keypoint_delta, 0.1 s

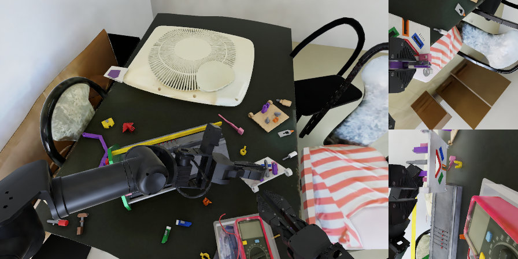R 187 588 189, -43 34 84, -88 4 -47, 16. L 195 598 272, 91 41 11, 34 -54 -77, 11. Camera 750, 0 82 58, 100 0 0

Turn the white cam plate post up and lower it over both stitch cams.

R501486509501502503471509475 L484489521495509512502496496
